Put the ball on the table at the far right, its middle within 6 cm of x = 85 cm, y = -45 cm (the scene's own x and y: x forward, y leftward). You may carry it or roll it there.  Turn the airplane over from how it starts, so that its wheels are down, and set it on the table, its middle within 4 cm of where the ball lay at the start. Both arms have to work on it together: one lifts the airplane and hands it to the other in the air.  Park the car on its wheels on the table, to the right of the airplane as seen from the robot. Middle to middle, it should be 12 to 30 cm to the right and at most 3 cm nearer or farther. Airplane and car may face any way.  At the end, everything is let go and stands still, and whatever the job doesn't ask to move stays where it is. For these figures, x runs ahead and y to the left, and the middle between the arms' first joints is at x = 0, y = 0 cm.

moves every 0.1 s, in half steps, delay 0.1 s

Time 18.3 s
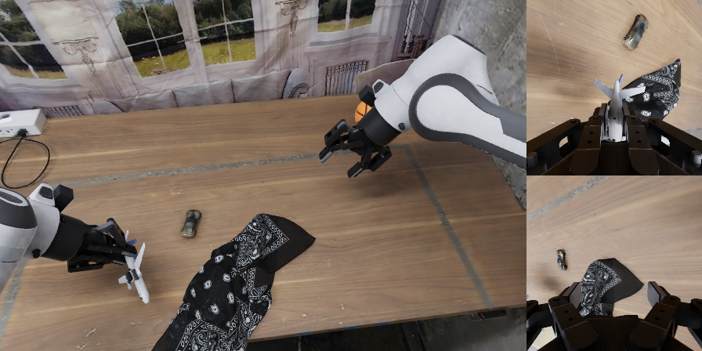C552 R540655375442581489582557491070e631593276 L439664330560579514570440539015e431533240

R446478470507498546500e533566467 L575494580511510465490
R446476470507498546500e529560468 L575496580511510465490
R448476470507498546500 L575496580511508465490
R452480471508498544492 L575498580512508463490
R452482471508498544492e521552471 L575498580512508463490
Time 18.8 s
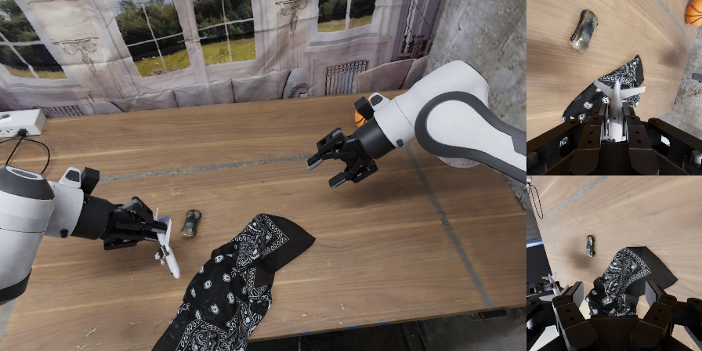C552 R531653369426566487567574494066e635601272 L454659340575564515558424530015e428537248

R452484471508498544495e518548472 L573498582512508463490
R452484471508500544500 L573498582511508465490
R454484471508500542500 L573498582511508465490
R454482471508500542500e513546478 L573500582511508465490
R454478471510500544491e511546479 L575500582512508463490
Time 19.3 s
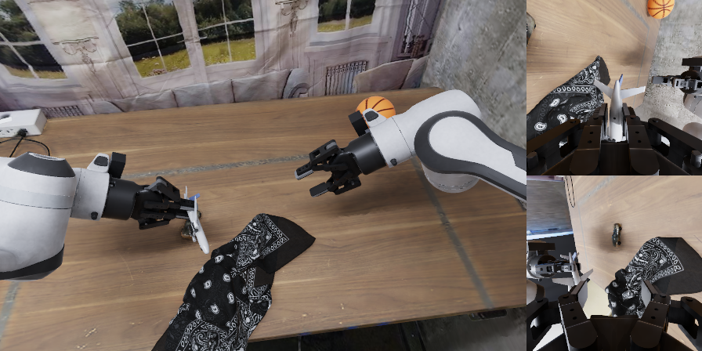C552 R522652362413547484548588498061e637608269 L469654351588546514543412522015e424542257

R454480473510500544491 L575502582512508463490
R457482473508500540495 L571504579512508463490
R470482483507502531500e506528489 L549510566508504473490
R474482488506504529500e503520490 L541512561508502475490
R479482491506504525500 L534512556507502479490
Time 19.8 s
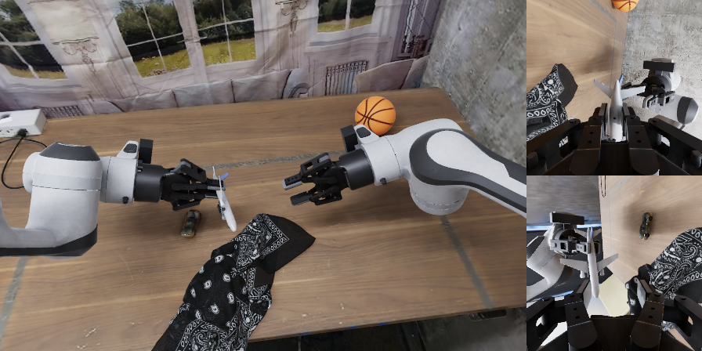C552 R514650356406528482529596501053e637613268 L481651360595528511527405514015e420550266

R481486491505504521500 L533510551507502479490
R483488491505504519500e503498496 L531512549505502482490
R485488494505504519500e500490498 L526516544504502484490
R488492498504504515500 L520518539504500486490
R494498501505504507500 L513520534502498488490
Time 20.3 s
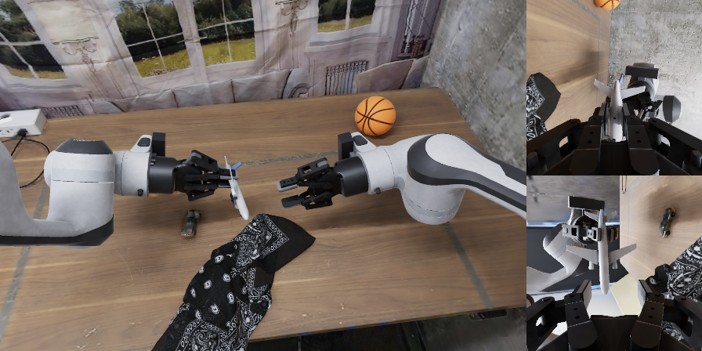C552 R511648353403516481516599502053e637614268 L487648365598519509519402510015e418555271

R493500503506504503495 L509520532501498490490
R491498503504504503495e497462508 L510520530501498490490
R490498500503504505500e497458510 L512518530501500490490
R490502500503504505500 L514518530501500490490
R492506501 L512520528501500492490
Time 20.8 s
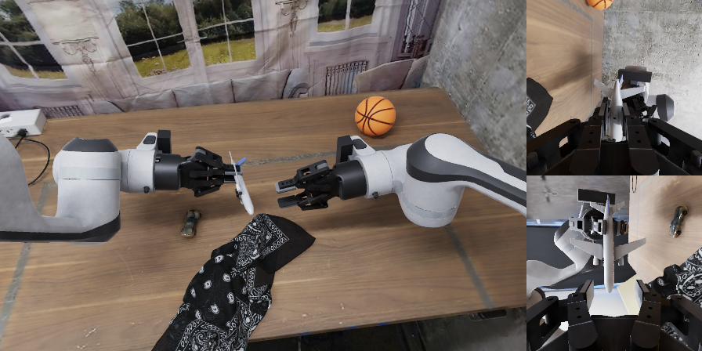C552 R510647352402511481511599502048e637612269 L490647367598515508514401509015e418557273

R495506503505504497500e495468507 L506524525501498494490
R497504506505504497500e497472506 L503524523
R497506506505504497500 L499524520
R499506506505504497500 L497524520
R497506504 L497524518
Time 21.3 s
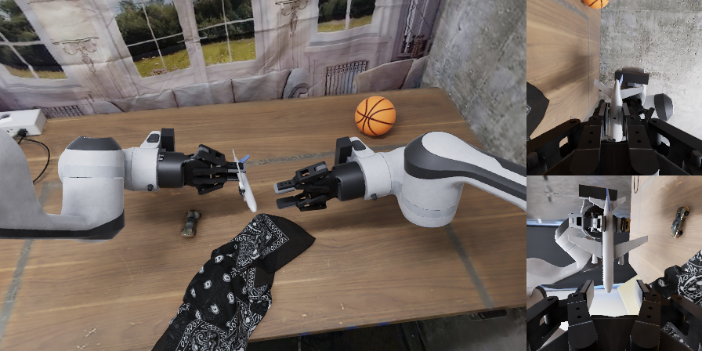C552 R509648353402512482511599503048e637609269 L491647368599514508513401508015e418559274

R498502502 L498524516
R498502502 L498520512
L499512508
L499504506
hold
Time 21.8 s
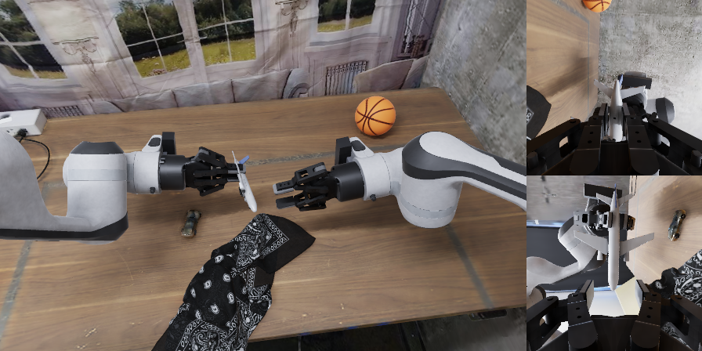C552 R509648353402513483512599504048e637608269 L490651370599512509511401509015e416562276

L500496500
L500496498
L499498496
L499498496
L499498496
L499498496
L499498496
L501498494
L501500494
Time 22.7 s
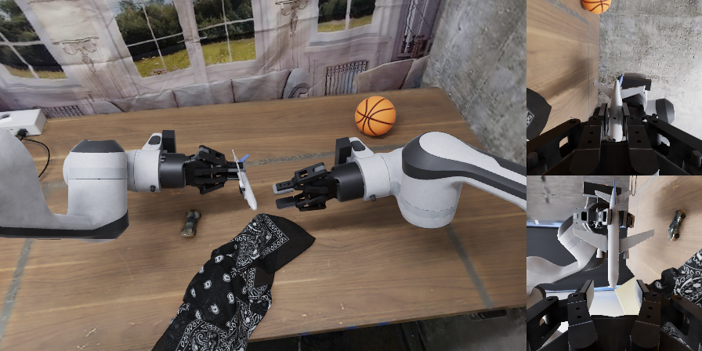C552 R509648353402513483512599504048e637608270 L490650371599512509511401508015e417562277

L501502494
L501502494
L499502496
hold
hold
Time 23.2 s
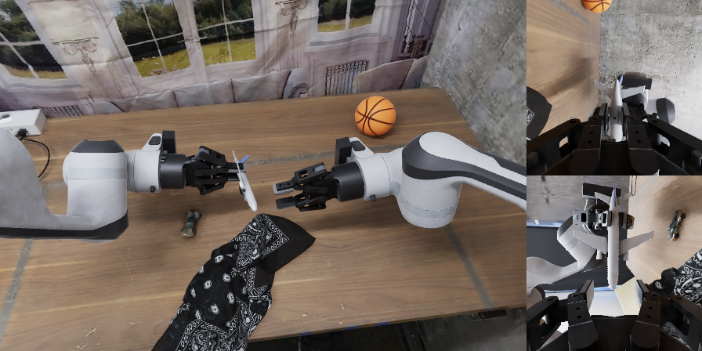C552 R509648353402513483512599504048e637608270 L490651370599513509512401508015e417561276

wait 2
R492498499
R482500497498500500500
R466502495e487484522
R455502493496500499500e484480528
R453506491
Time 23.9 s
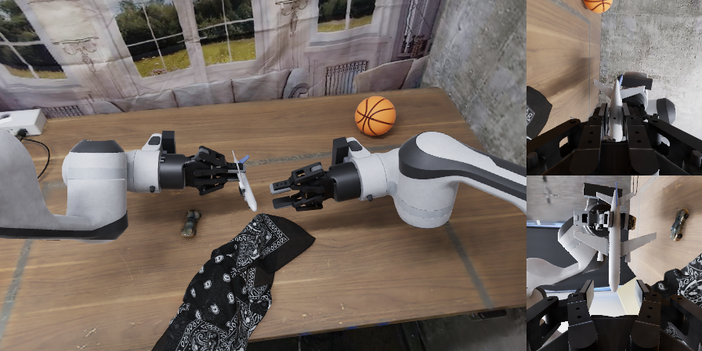C552 R505648353402511483510599503048e636608271 L490650370599513509512401509015e417561276

R465510489499498494500
R475510488499498494493
R483510489499500494493
R487510490499500494500e493464509
R487510490501500494500e493462509
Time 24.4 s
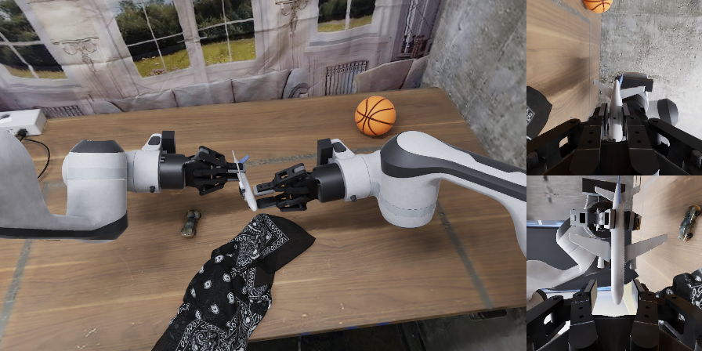C552 R499648352402510482510600501040e633608276 L490650370599513509512401509015e417561276

R486510488501500492496
R486512488501500490500
R486512488501500490500
R492510489501500492500
R498510490503500492500
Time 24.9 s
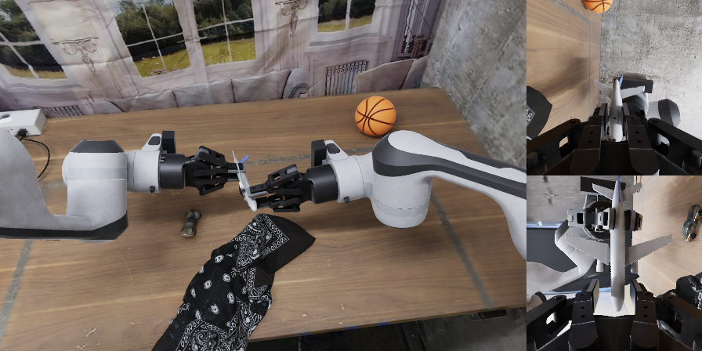C552 R496648352402510482510599501036e632607278 L490650370599513509512401509015e417561276

R503508490503500494500
R505508491503500494500
R505508491501500494500
R505508491501500494500
R505506491501500494464
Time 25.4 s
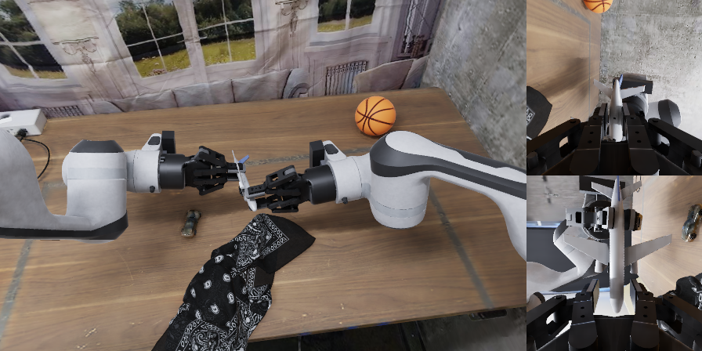C552 R495649351402511483511599501036e632606278 L490650370599513509512401509015e417561276

R505504493501500494464
R505502495501500496468
R505500497500500498477
R502498498500500500485
R502498498502500502485
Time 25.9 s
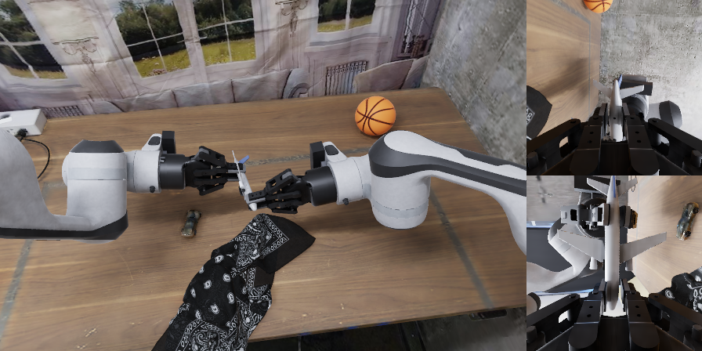C552 R496650351402513483513599501015e631603278 L490650370599513509512401509015e417561276

R500498498502500502485
Re500498500
Re500498500
hold
hold
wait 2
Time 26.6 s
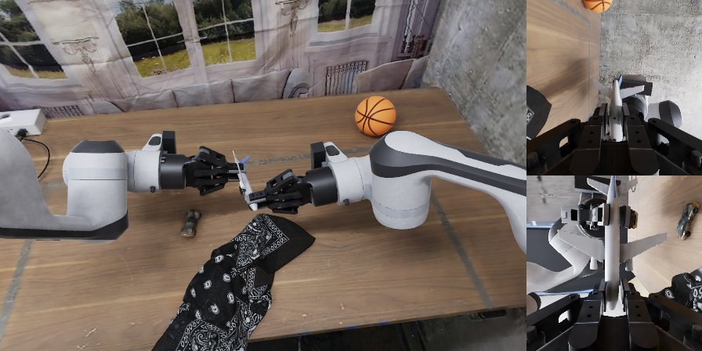C552 R496650351402513483513599502015e632603278 L491650370599513509512401509015e417561276

hold
hold
L498502502500500500540
L498502502500500500540
L498502502500500500540
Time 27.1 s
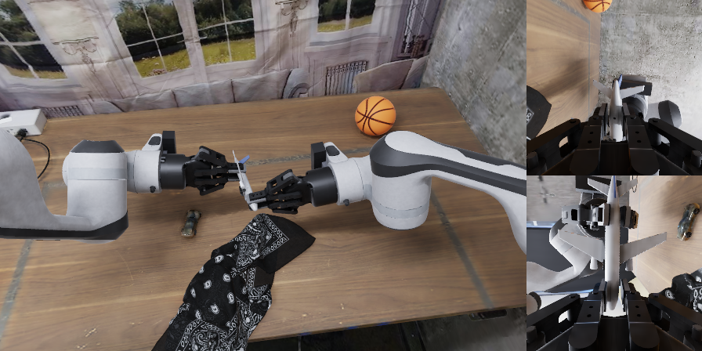C552 R496650350402513483512599503015e632603278 L490650370599513510512401509025e417561276

L502502500500500500535
R503500505 L506502499500502500526
R503500507 L510502498500502500517
R503500507 L510502498500502500508
R501500504 L509502497
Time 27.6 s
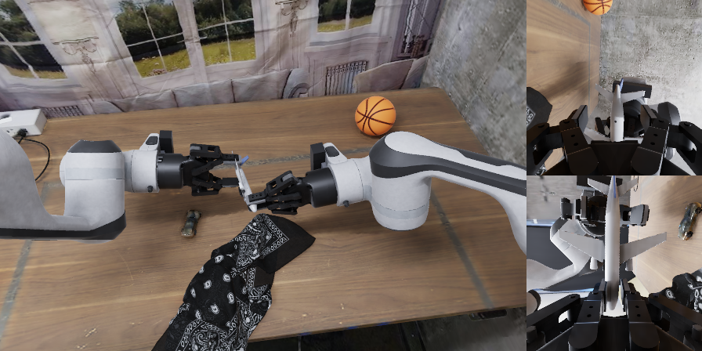C552 R496650350402512483512599503015e632603277 L489650370599513510512401509060e417561276

R499500504 L506502499
L504502499
hold
hold
hold
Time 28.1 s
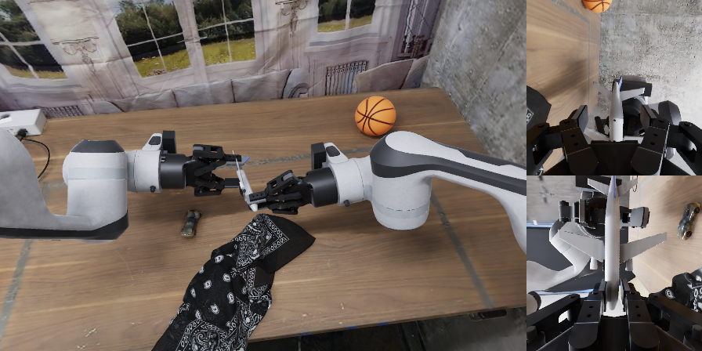C552 R496650350402513483512599502015e632603277 L491650370599513509512401509060e417561276

hold
L484500500
L470498499
R508498503 L442494493
R519496505 L419488488
R524496504 L418486482
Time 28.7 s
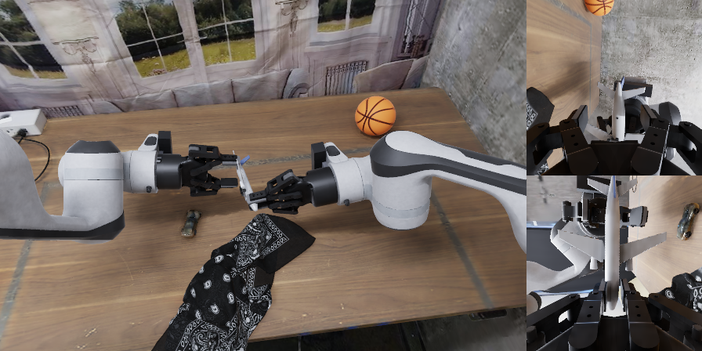C552 R497649351402513483512599502015e632602277 L484651370599513511512401509060e415561275

R542500502501498492490 L415484463
R559506499502500486490e510452471 L419482447
R565510496503500482490 L427482436
R572518493504498474490 L433482419
R571524488505498468490 L438484404
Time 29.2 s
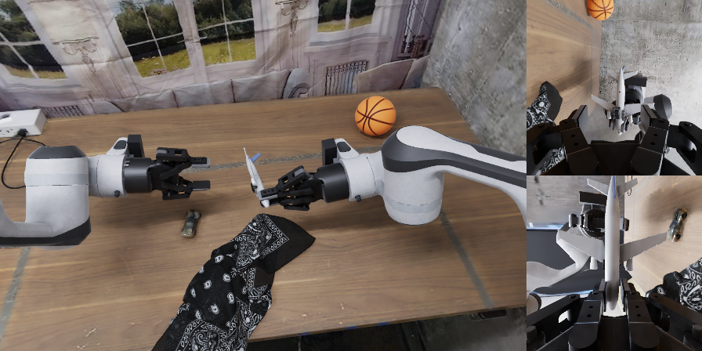C552 R504650353403518484517598502015e632597275 L471650367599511511510401510060e411560272

R569530484506498462490 L441486392
R553526482505498468490 L455486406
R554526478505496468490 L456486404
R556528474505496466490 L454486400
R562532475505498464490 L449486393
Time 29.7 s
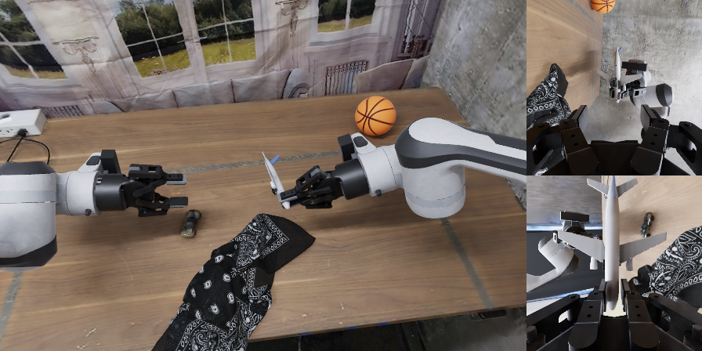C552 R514654354407534485534594505015e632586271 L461649355599511511510401510060e409555266

R554528476504498470490 L459486407
R556528476505498468490 L455486406
R560530477505498466490 L456486402
R564532477505498464490e485438465 L451486396
R554528478504498470490e488450470 L461486409
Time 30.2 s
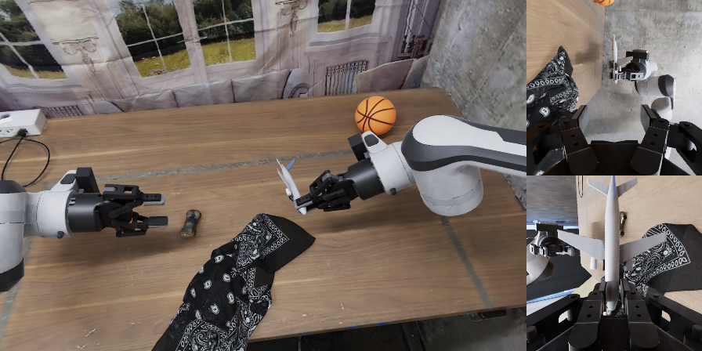C552 R523658353415550486550586508015e629576267 L452649342599512510511401510060e408551260

R556528478505500468490 L457484407
R558530476505500468490 L456484404
R566532478505500464490 L453484396
R554528480504500470490 L463486411
R560530481505500466490 L461486409
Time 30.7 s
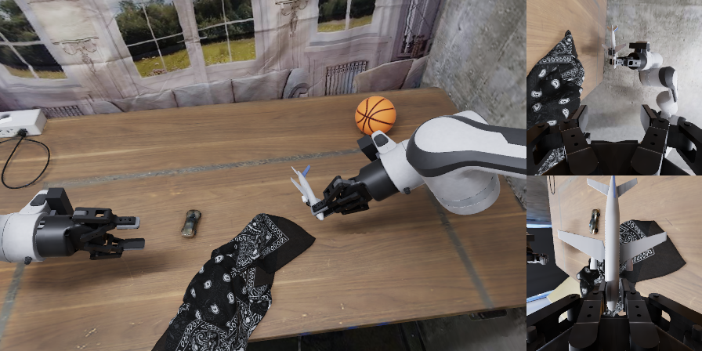C552 R533662352424564487563577510015e625567264 L443649329599512510511401510060e407547254

R565534482506500462490 L459484407
R569536482508502461490 L461484407
R582544482509502455490 L464484416
R594550482510502449490e447432476 L473484425
R578544481508502459490e456446481 L486486443
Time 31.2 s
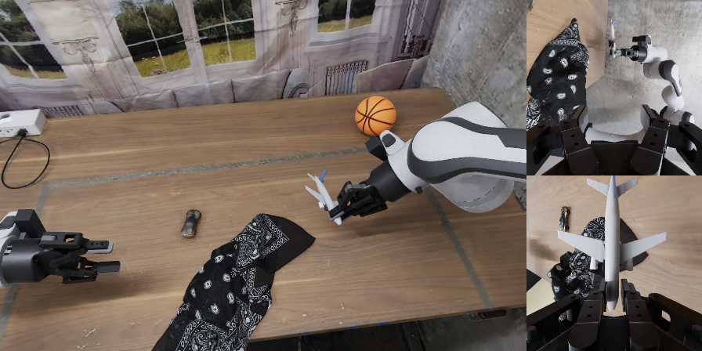C552 R545667351442581490580559512015e618557261 L434649318599512511511401510060e406545250

R582544482509502457490 L498486457
R588546481509502455490 L507486469
R573542483508502463490 L508486471
R582544482506502458490 L508488473
R588546483507502453490 L508488473
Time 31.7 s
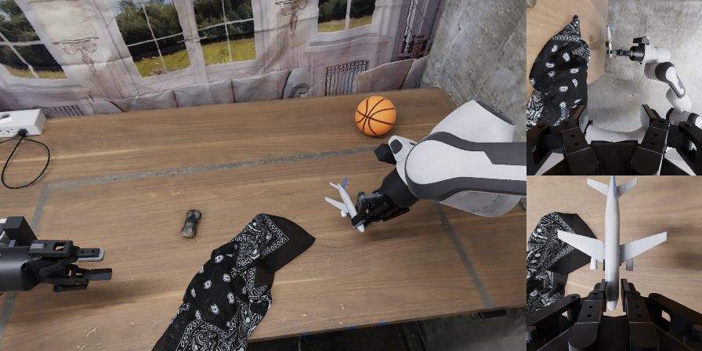C552 R557672350458591493590542513015e610550260 L433648316599512510511401510060e406544248

R571540486508502461490 L506488477
R577540485509502457490 L503492482
R583540484509500453490 L500494490
R571536484508500461490 L499498496
R569536484508500463490e454480511
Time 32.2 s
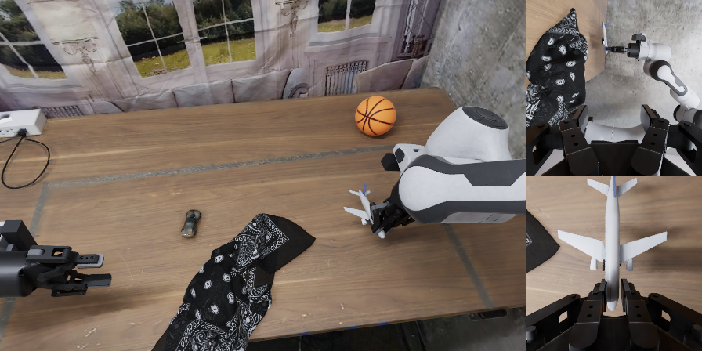C552 R570678350482598497597518514015e601544262 L434647312599513509512401509060e408543247

R565538485507500465490e464488513 L499502504
R553534486506500473490 L499504504
R539540484505500481490 L499504504
R528542486504500486490 L499504504
R520536487503500490490 L499504504
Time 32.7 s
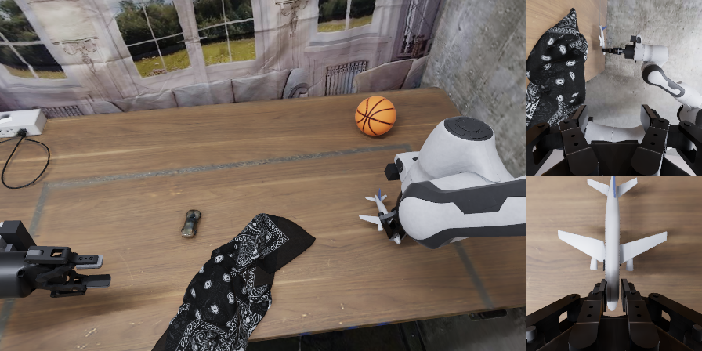C552 R578683349498600500599502514015e596543264 L434647312599513509512401509060e408542246

R510538487 L499504504
R504538488 L499504504
R500538488 L499504504
R498538490 L499504504
R498538490 L499502504
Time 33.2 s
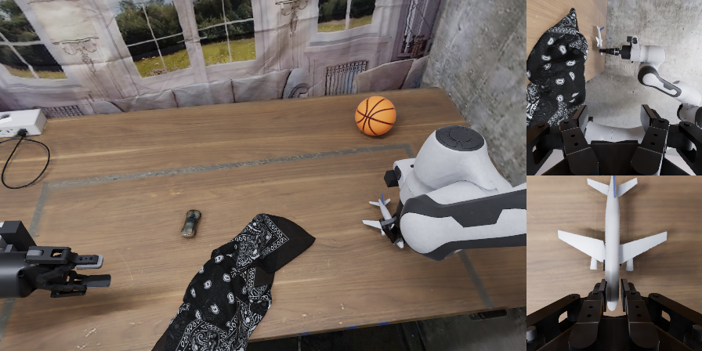C552 R580687348502600500599497514015e596544267 L434647312599513509512401509060e408542246

R497540491 L499502504
R497540493 L497500506
R497536495 L497500506
R496530497 L497500504
R496524499
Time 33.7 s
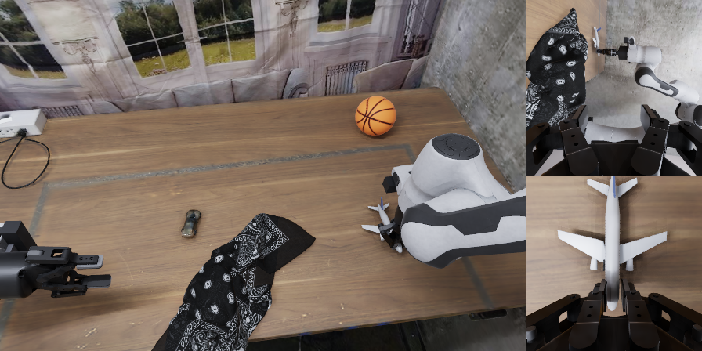C552 R580690348502600500599498514015e597545269 L434647313599512509512401509060e407543247

R498520500
R498518500
R498518498
R498516498
R496512497499500504537
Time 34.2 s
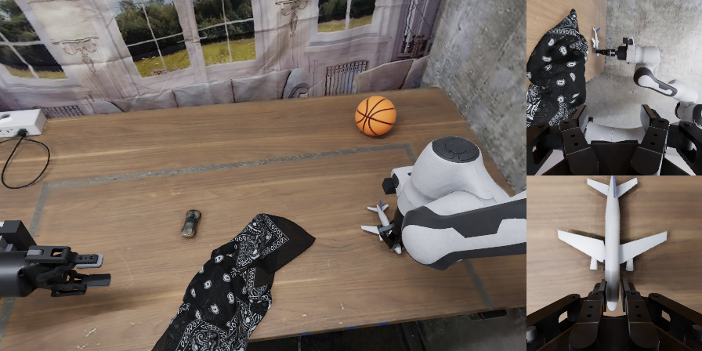C552 R580692348502600501599498514015e598546270 L434647313599512509512401508060e407543247

R498506500500500502537
R498500502500500500535
R502498500500500500526
R502496500500500500517
R502498498500500500508
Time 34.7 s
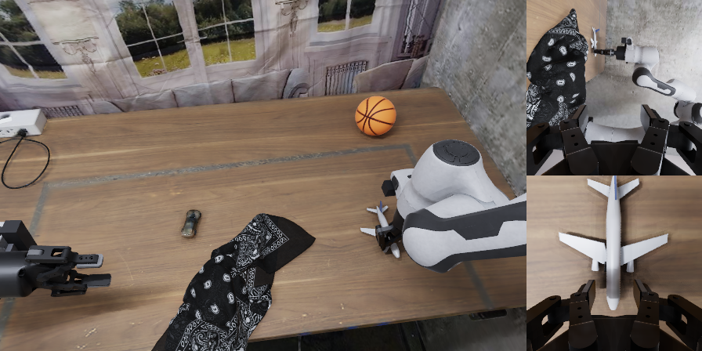C552 R580693348500600501599500514052e599547270 L434647313599512509512401508060e407543247

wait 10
R498498498
R498498498
R498498498
hold
hold
hold
hold
hold
hold
R500486500
R500474500
